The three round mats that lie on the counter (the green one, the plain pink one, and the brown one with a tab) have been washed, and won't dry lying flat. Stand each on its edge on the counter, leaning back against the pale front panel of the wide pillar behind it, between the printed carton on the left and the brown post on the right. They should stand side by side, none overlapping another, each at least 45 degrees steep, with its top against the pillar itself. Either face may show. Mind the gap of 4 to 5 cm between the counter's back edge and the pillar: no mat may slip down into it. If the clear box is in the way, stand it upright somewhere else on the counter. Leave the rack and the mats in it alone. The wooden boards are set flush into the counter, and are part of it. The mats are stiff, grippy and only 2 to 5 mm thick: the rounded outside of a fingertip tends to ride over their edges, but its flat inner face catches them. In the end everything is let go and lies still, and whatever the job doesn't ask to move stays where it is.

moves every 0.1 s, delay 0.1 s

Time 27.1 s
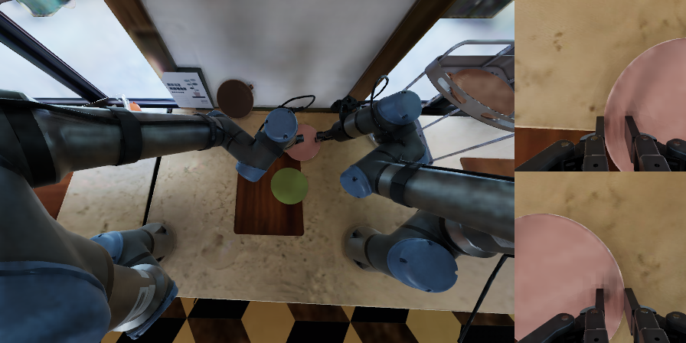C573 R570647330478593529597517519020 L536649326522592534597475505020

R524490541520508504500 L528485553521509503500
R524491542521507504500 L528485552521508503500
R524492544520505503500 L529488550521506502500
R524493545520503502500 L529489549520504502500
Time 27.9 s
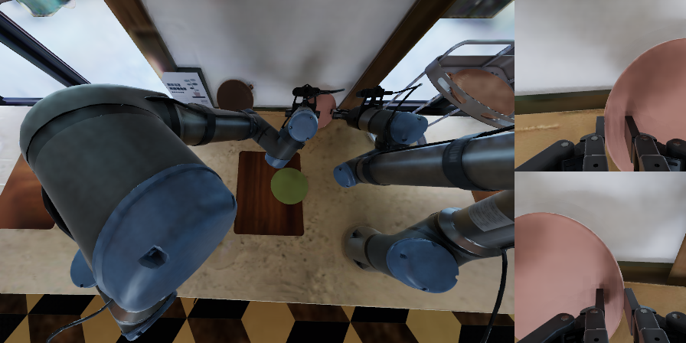C573 R588641362479565573598515515020 L553642363523565572597485483020

R505503531515499500500 L510502530515500500500
R502504526513500500500 L507503525513500499500
R498504517509500500500 L505503515508501499500
R497503512506500500500 L504502511506501499500
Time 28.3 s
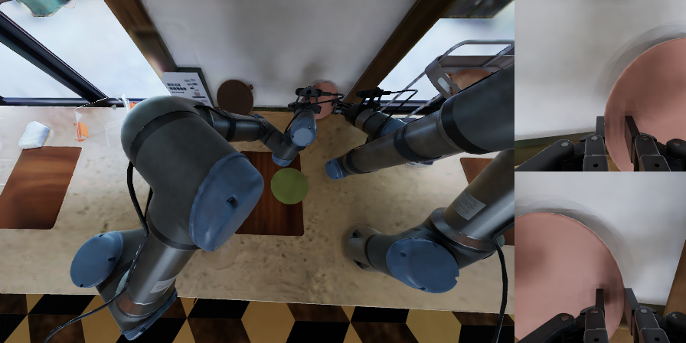C573 R591642373479550584598511518020 L556643374522551583597489481020

R496501505 L504500504
R496500502 L503499501
R496499500 L503499499
R496499500 L503499499
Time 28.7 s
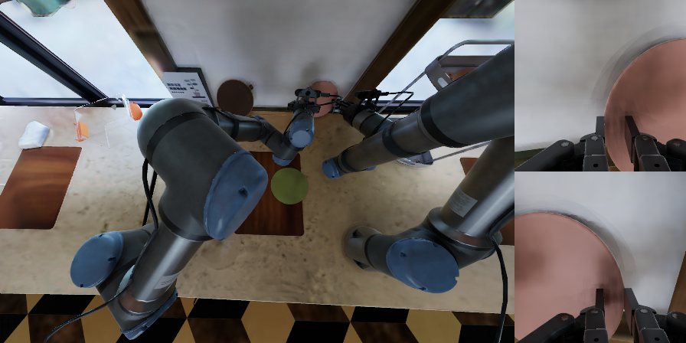C573 R591643375480547586598511518020 L556643377523547585597489480020

R496499500 L503499499
R496499500 L503499499
R496499500 L503499499
R496499500 L503499499
R497499500500499500512 L502499499500501500512
R498499500500499500512 L501499499500501500512
R499499500500499500511 L501499499500501500512
R502499501 L498498500
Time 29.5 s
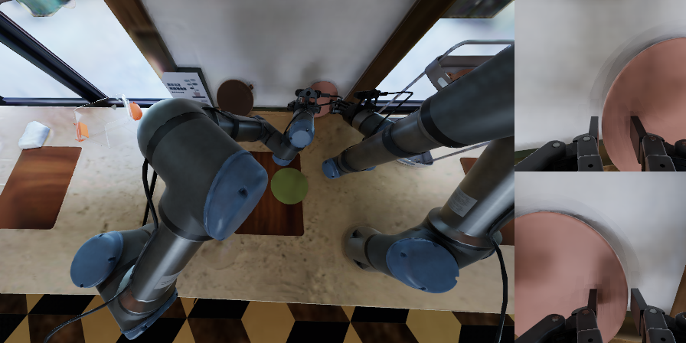C573 R590643375479548585598511518031 L556644376523548585597489479031

R502498499 L498497499
R501497497 L498496497
R500494492 L499493492
R499491488 L499491488
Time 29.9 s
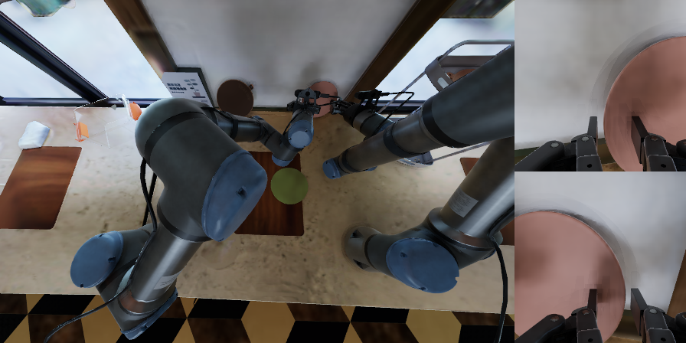C573 R591643374479548585598510519031 L556643375523548585597489479032

R496488474 L496487474
R494486463499500500500 L494485463499499500500
R486486444490501499500 L487484443490499501500
R481486433481502497500 L481486432481498503500
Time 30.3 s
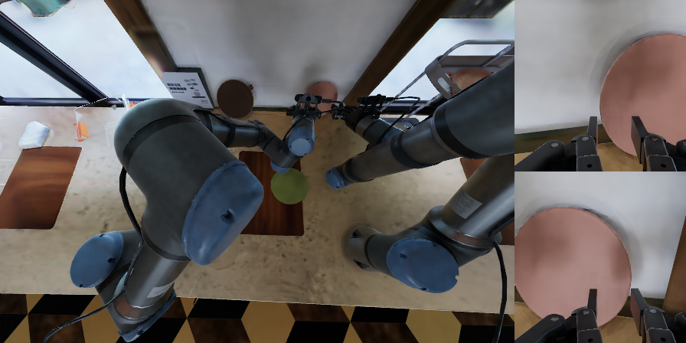C573 R589640364479549584598510518031 L554640365523549584597489480032

R476490430473503496500 L473490421469498504500
R483495449479502497500 L483494448479498503500
R482498455478503497500 L480497447475498503500
R487500463482502497500 L489500470486499502500
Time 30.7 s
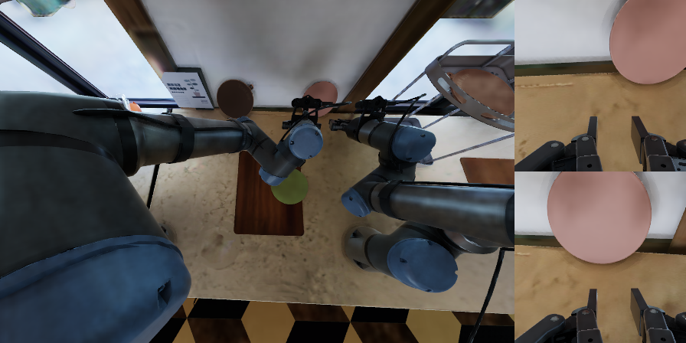C573 R582637342484572568599510512031 L547637342519573566598488485032

R480499452476503496500 L479500448473498504500
R486501464482502497500 L488502472484498502500
R478502448473503496500 L478502449473497504500
R474507437468503495500 L474507441471497504500
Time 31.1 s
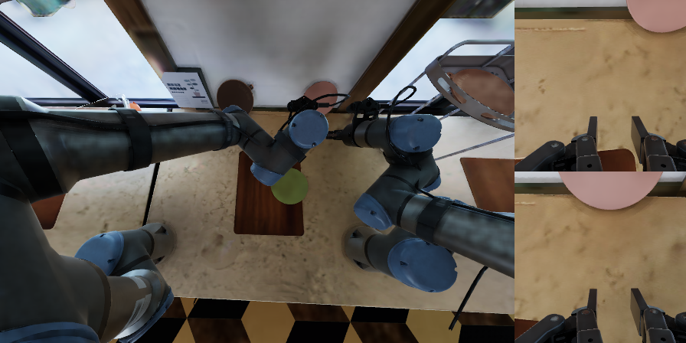C573 R577638327490588547599508507031 L541638327514588545599489491032

R464509419460505494500 L463510418461497506500
R464515421468504495500 L464515422469497504500
R465519427477503496500 L465518426476498503500
R470524438489501498500 L470523439488499502500
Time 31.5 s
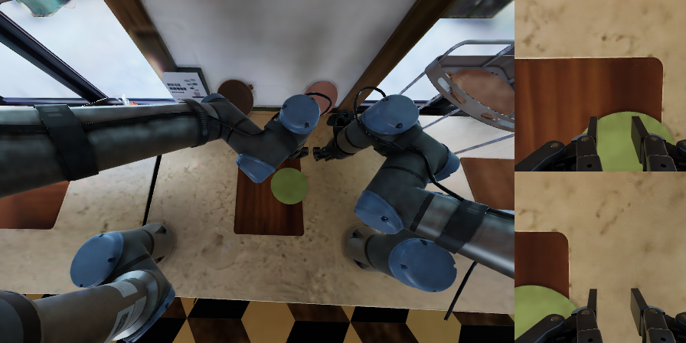C573 R565642300498600507600502500031 L530642301508599507600492498032

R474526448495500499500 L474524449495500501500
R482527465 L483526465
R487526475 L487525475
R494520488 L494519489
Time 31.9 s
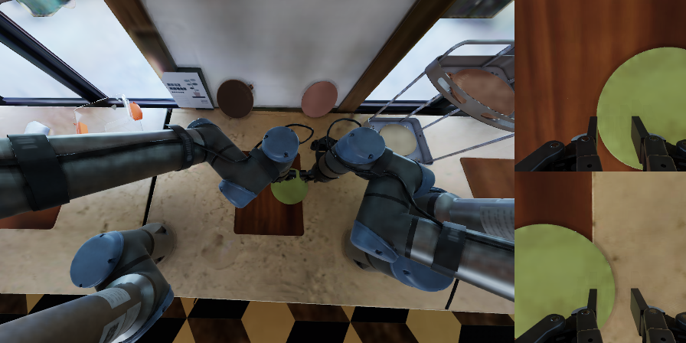C573 R557651283499600500600501499031 L521651283507600500600493499032

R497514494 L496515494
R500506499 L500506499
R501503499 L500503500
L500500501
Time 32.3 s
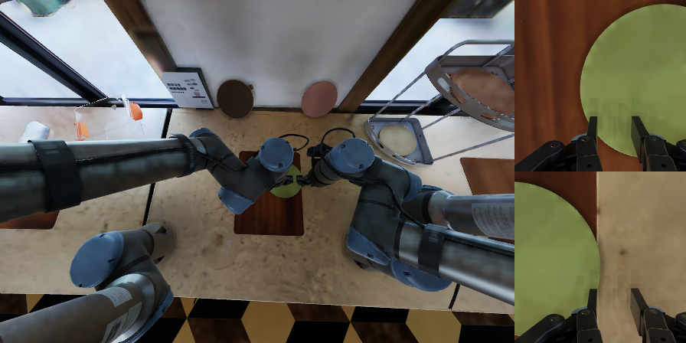C573 R556656281499600500600501499031 L520656281507600500600493499032

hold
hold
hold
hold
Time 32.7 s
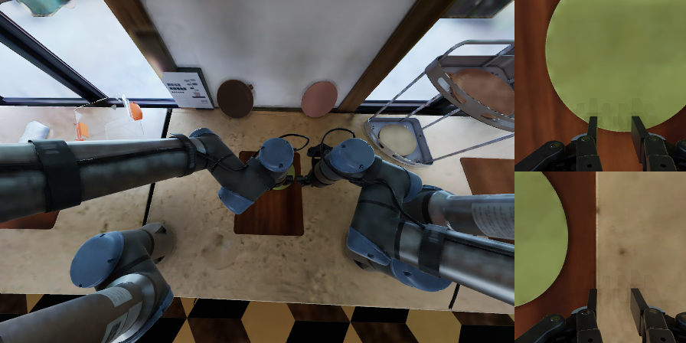C573 R556656281499600500600501499031 L520656281507600500600493499032

hold
R496501505 L496500505
R492501510 L492500510
R481501523 L482501522
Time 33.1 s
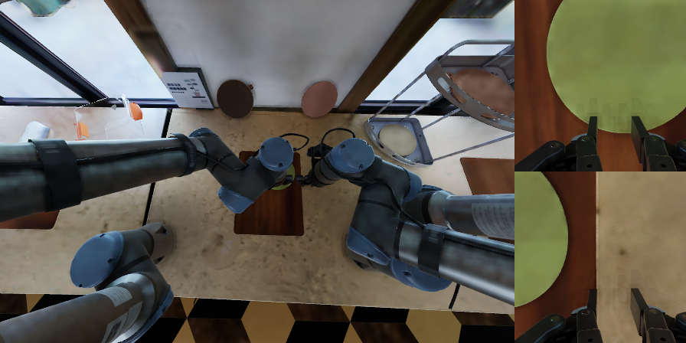C573 R555656281499600500600501499031 L519656282507600500600493499032

R474500531 L475500530
R471501534 L472500533
R475501530 L475500529
R483501521 L483500520
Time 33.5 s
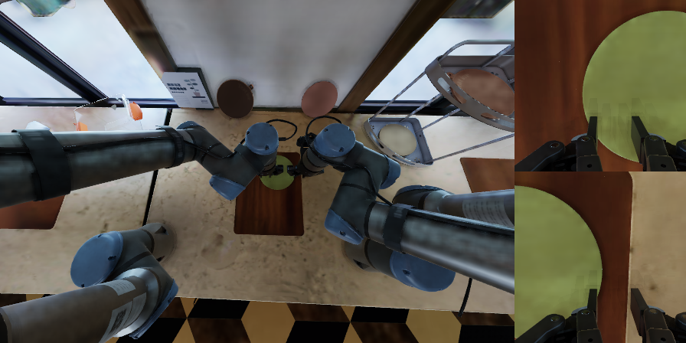C573 R547656291499600500600501499031 L511656292507600500600493499032

R489501514 L489500513
R495501506 L496499504
R498500503
R499500501
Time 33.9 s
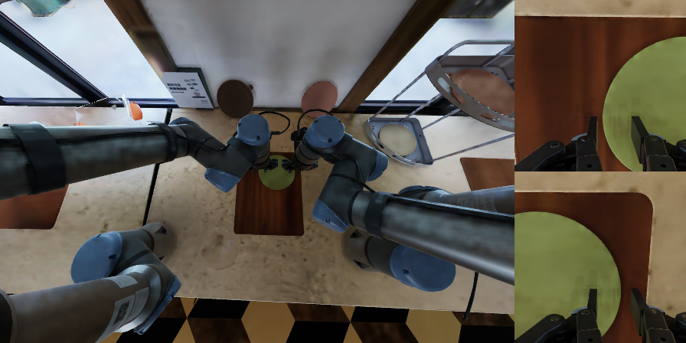C573 R543657296499600500600501499031 L507657296507600500600493499032

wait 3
R499503500500500500495 L500504500500500500495
R499506500500500500495 L500508500500500500495
R500508499500500500495 L501511501500500500495
R501508499 L500510500
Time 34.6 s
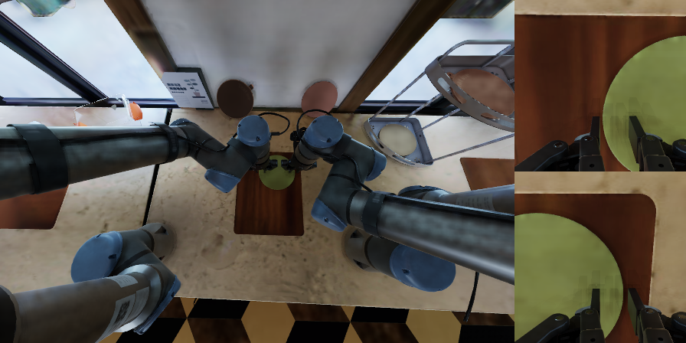C573 R543658296499600500600501499026 L507658296507600500600493499027

R501506499 L500508500
R500505499 L500506500
R501503499 L500504500
R501503499 L500503500
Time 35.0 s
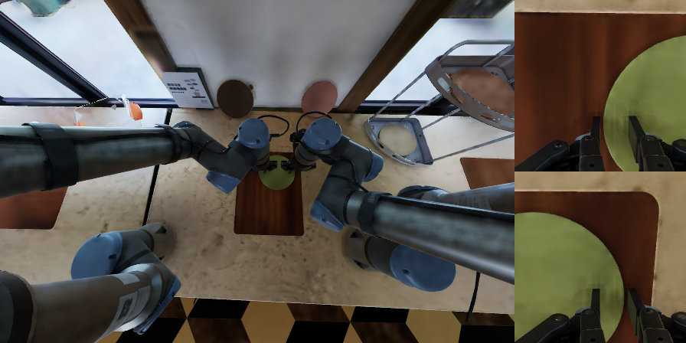C573 R543660296499600500600501499026 L507660296507600500600493499027

L500502500
hold
hold
hold
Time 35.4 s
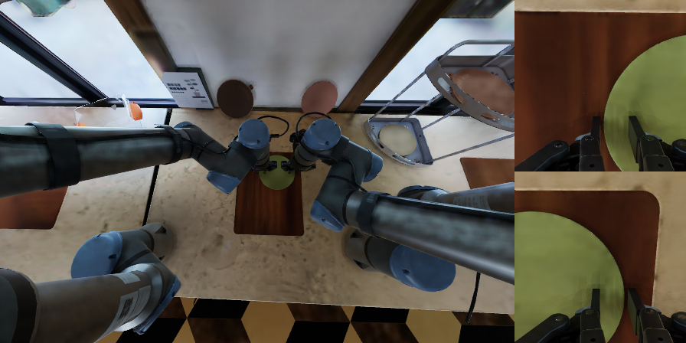C573 R543660296499600500600501499026 L507661296507600500600493499027

hold
hold
hold
R500501500
hold
hold
hold
hold
hold
hold
hold
hold
L500501500
R500501500
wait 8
R500500500500500502500
R499500500500500504500
R499499500500500505500
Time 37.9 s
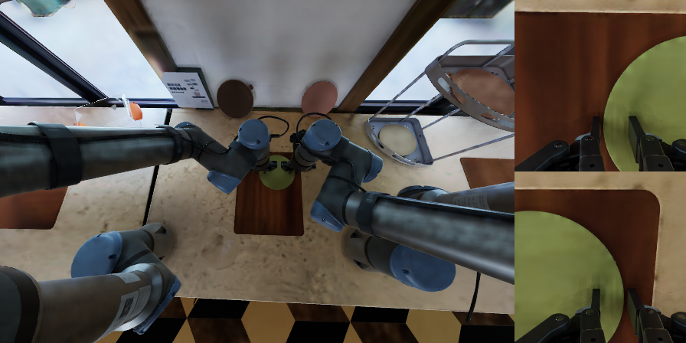C573 R543661296498600500600502499026 L507661296507600500600493499027

R499499500500500506500
R499499500500500506500
R500500501500500506500
R500499501500500506500
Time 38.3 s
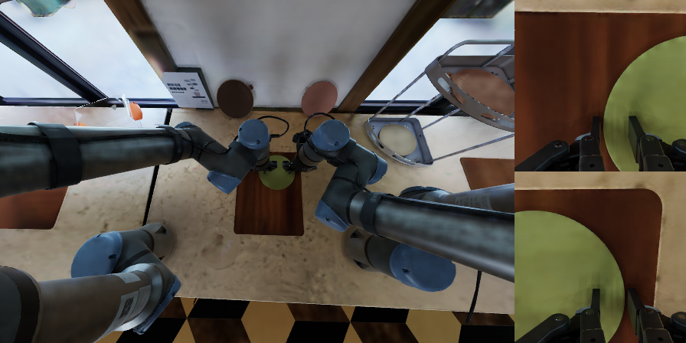C573 R543661296491600500600509499026 L507661296507600500600493499027

R501500500500500506500
R500500500500501504500
hold
hold
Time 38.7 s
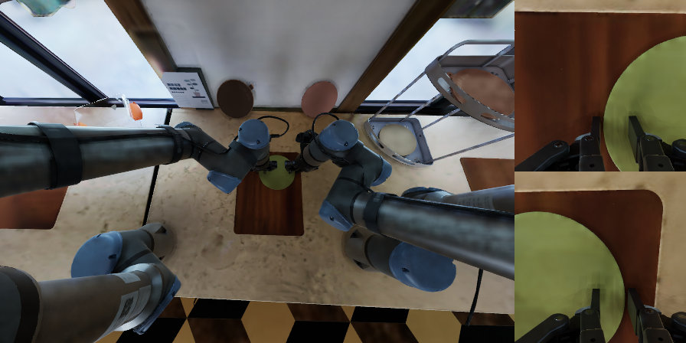C573 R543660296485599500599515499026 L507661296507600500600493499027

R500500500500500500500
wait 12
R499500500500500498500
R497501500500500496500
R497501500500500497500
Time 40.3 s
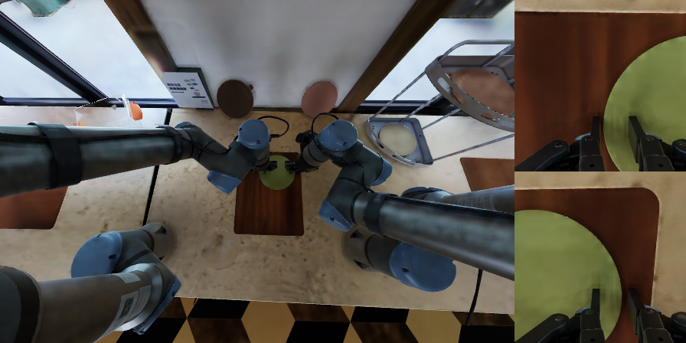C573 R543660296487599499599513500026 L507661296507600500600493499027

hold
hold
hold
hold
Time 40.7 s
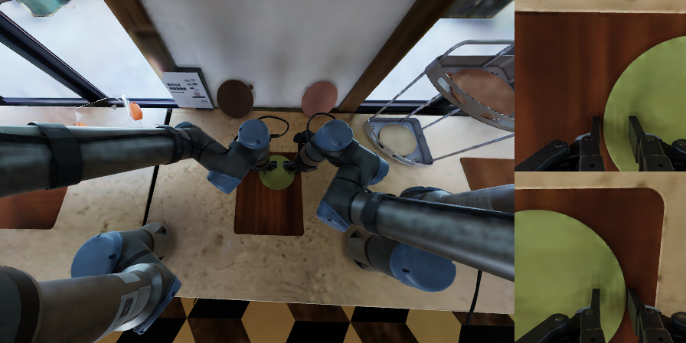C573 R542661296489599500599511500026 L507661296507600500600493499027

hold
hold
hold
hold
R500500500500500499500
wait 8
R500500500500500501500
R500499500500500502500
R500499500500500504500
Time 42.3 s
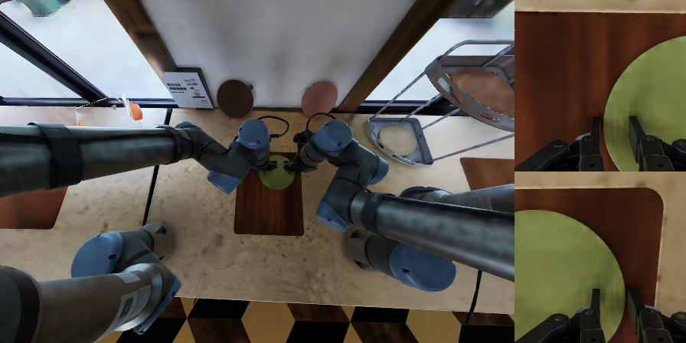C573 R542661296489599500599511500026 L507661296507600500600493499027

R500499500500500504500
hold
hold
hold
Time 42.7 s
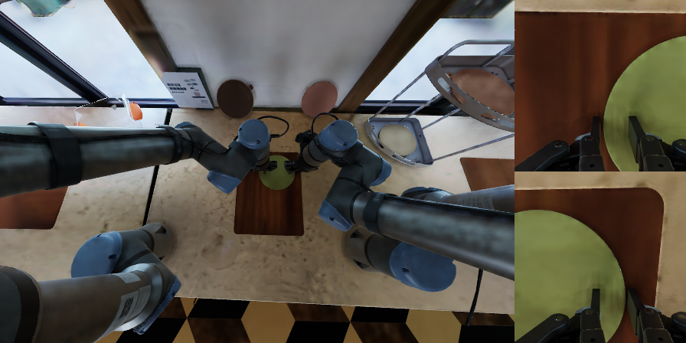C573 R542660296485599499599515500026 L507661296507600500600493499027

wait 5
R500500500500500500495 L500500500500500500494
R500500500500500500495 L500500500500500500494
R500500500500500500495 L500500500500500500494
hold
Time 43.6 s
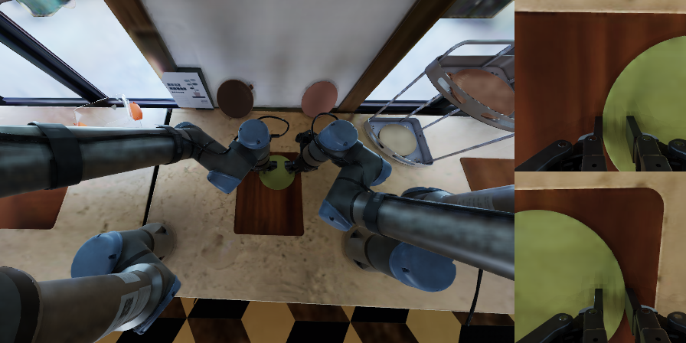C573 R542660296485599499599515500021 L507661296507600500600493499022

L499498500
hold
L500500500
hold
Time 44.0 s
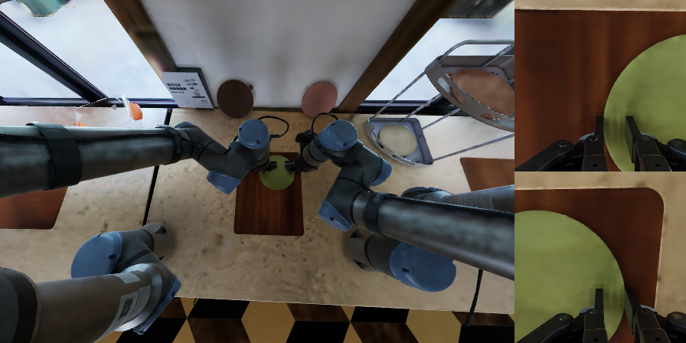C573 R543660296485599499599515500021 L507661296507600500600493499021

hold
L500499500
L499498499
L499497499
L499497499
L500498501
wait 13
L500500500500500499500
L499500501500500497500
L500501500
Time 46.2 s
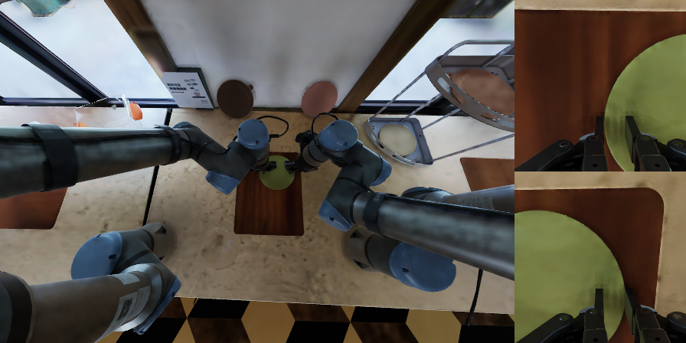C573 R542660296485599499599515500021 L507660296507600500600493499021

L499502500
L500502499
L500503499
L500503499
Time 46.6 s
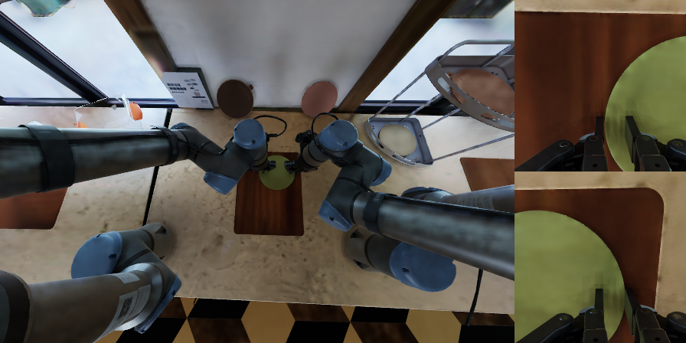C573 R542660296485599499599515500021 L507660296510600500600490499021

L500502499
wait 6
L500501499
hold
L501501500
hold
hold
L500500500
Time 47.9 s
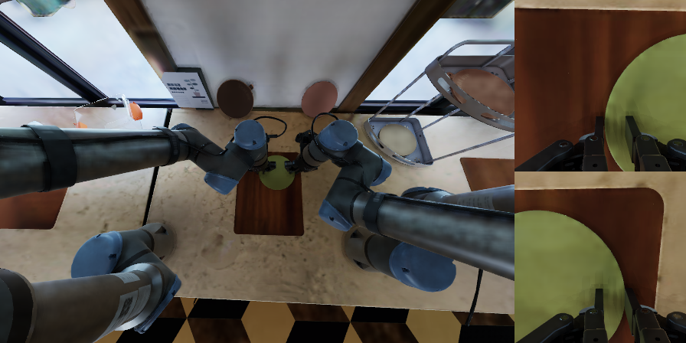C573 R542660296485599499599515500021 L507661296509600500600491499021

L500500500
hold
hold
hold
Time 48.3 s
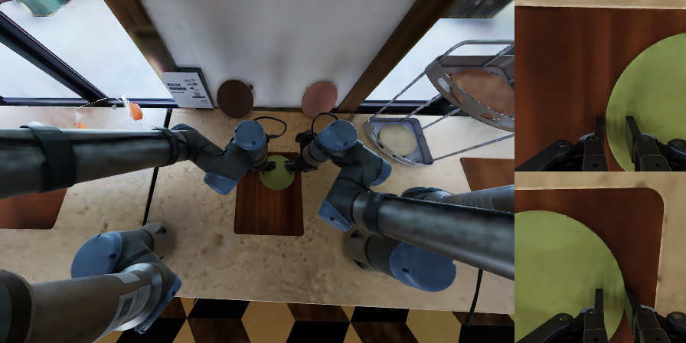C573 R542660296485599499599515500021 L506661296509600500600491499021

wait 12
L501500500
L501500500500500498500
hold
L500500500500500497500
hold
hold
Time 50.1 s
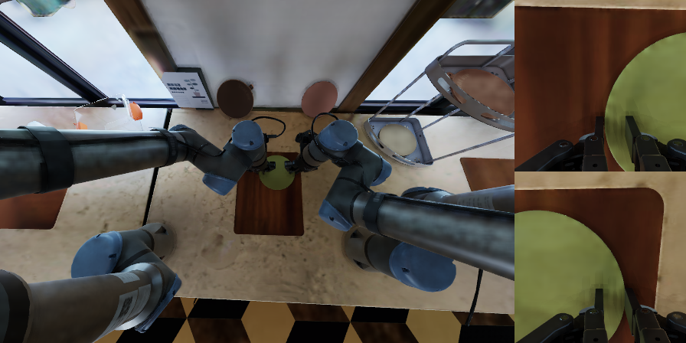C573 R542660296485599499599515500021 L507661296512599500599488499021

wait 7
L501500500
hold
L502500500
hold
hold
hold
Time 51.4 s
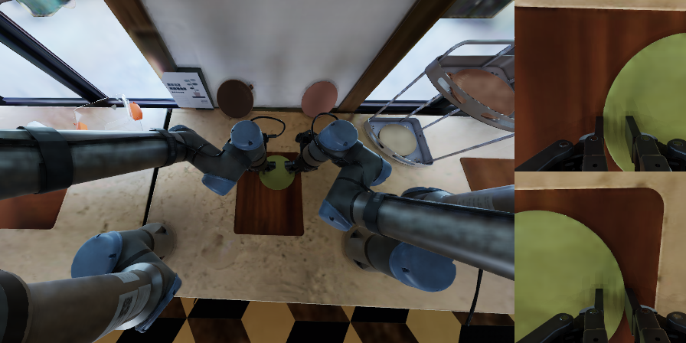C573 R542660296485599499599515500021 L507661296513599500599487499021

hold
hold
hold
hold
hold
hold
hold
L499501500
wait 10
L501500500
hold
L502499500
L503498500
L504498500
R500499500 L504498500
L504497500
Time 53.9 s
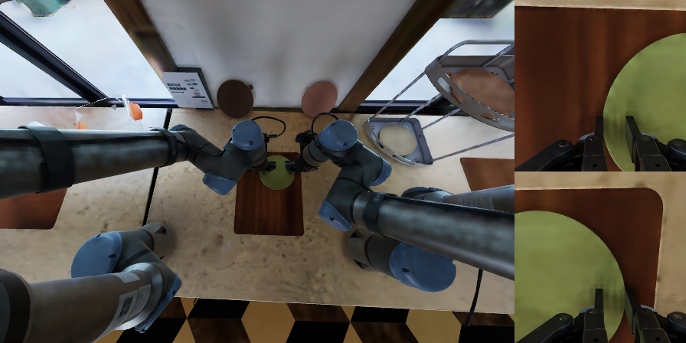C573 R543660296485599499599515500021 L507661296512599500599488499021

R499498500 L504497500
R499496500 L504496500500500498500
R498495500500500502500 L504495501500500497500
R498493501 L503492501500500496500
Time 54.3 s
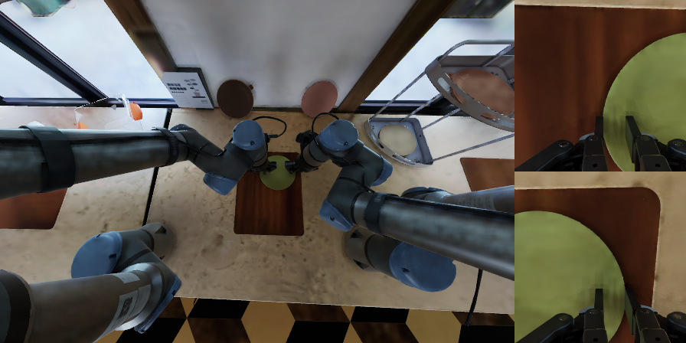C573 R543660295486599499599514499021 L508660295513599500599487499021

R497491501500500503500 L503491501500500496500
R497490500 L503490500500500496500
R497490500500500503500 L503490500500500497500
R497492500 L502491500501500497500
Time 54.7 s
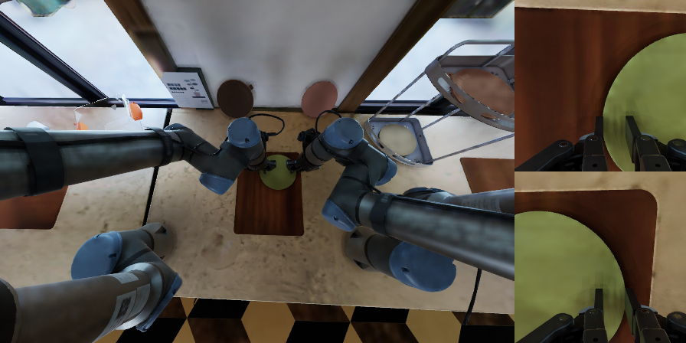C573 R543658295484599499599516499021 L508658296516599499599484500021

R497493501500500503500 L502492500
R497496500 L503495500
R497497500 L503496501
R497498500 L503498501
